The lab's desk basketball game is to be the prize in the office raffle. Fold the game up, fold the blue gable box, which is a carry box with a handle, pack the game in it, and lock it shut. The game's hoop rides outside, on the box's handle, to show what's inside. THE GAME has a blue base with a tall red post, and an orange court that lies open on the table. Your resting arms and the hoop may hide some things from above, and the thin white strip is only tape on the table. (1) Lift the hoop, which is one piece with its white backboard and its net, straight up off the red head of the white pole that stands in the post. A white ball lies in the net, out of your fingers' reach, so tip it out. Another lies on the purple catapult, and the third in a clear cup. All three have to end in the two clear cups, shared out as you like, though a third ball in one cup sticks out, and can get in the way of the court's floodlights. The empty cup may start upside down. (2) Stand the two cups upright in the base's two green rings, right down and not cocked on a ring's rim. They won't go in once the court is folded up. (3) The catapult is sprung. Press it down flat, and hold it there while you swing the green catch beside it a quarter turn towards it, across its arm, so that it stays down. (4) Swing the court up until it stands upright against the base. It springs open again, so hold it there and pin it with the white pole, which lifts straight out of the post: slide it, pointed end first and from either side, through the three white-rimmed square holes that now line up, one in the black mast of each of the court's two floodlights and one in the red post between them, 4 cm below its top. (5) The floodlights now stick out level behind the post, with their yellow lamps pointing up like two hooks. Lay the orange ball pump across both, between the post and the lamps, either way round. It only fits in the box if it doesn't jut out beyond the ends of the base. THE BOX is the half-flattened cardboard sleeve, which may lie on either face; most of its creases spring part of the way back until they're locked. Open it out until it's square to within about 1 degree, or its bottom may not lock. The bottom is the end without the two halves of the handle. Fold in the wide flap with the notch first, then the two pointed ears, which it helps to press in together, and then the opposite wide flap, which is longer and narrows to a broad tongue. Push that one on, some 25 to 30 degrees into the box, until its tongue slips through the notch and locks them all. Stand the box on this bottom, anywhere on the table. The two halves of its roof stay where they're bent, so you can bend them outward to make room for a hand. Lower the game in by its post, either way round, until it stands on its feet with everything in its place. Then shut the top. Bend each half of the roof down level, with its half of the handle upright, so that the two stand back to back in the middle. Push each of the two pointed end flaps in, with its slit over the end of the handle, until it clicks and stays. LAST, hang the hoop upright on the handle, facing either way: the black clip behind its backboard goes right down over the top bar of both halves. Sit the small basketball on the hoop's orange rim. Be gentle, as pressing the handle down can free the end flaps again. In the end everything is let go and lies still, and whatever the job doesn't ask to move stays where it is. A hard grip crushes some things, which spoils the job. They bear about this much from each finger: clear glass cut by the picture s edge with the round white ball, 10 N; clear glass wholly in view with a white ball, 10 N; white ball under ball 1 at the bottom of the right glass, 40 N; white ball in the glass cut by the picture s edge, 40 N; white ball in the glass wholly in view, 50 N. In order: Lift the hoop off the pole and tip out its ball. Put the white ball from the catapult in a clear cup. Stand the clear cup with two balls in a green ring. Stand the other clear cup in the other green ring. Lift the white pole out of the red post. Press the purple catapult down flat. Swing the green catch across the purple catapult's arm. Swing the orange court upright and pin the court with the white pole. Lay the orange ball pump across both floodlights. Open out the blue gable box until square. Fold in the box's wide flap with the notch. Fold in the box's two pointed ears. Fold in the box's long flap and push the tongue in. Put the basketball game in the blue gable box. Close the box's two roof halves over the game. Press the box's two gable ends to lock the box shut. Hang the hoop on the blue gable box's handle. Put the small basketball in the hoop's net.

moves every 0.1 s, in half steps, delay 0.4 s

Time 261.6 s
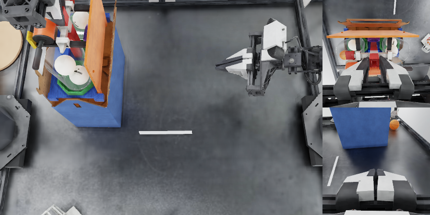C573 R526666329409540513486499401000 L450608325511599499500499400020

L503534499
L503540497
L501544498
L501548498
L498550499501502498490
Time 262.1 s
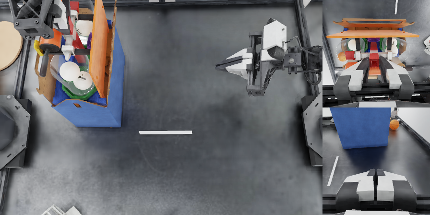C573 R526666329409540513486499401000 L450615325510599499500499400020

L498554499
L496558499501502496490
L496562499499500496490
L496562501500500494490
L497562501
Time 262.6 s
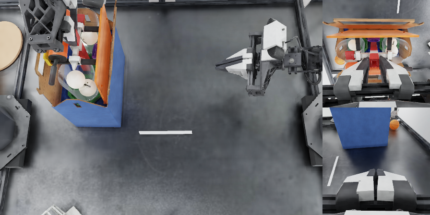C573 R526666329409540513486499401000 L450626324510599499500499400020

L497564503
L499560502
L499554502
L502536501
L502532501
